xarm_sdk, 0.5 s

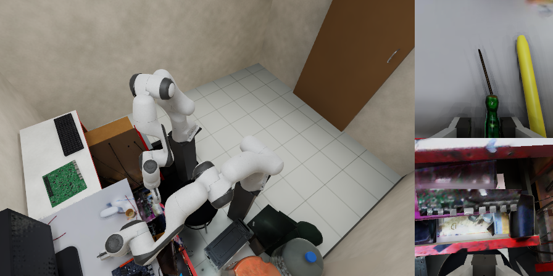R 451 -108 229, 15 -8 -99, -43 -90 1, 0. L 747 2 242, 5 -21 -98, -90 41 -13, 26. Camera 624 441 1429, -46 -36 -81, -62 78 0
right.set_servo_cartesian([450.6, -108.2, 229.4, 179.6, -9.5, -25.3])
right.set_gripper_position(0)
left.set_servo_cartesian([747.3, 2.4, 242.2, -172.2, -10.0, -115.8])
left.set_gripper_position(283)

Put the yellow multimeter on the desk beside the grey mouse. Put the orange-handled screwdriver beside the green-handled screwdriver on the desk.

right.set_servo_cartesian([450.5, -108.2, 229.4, 179.6, -9.4, -25.3])
left.set_servo_cartesian([720.3, 39.1, 290.8, -172.7, -8.7, -113.6])
left.set_gripper_position(289)
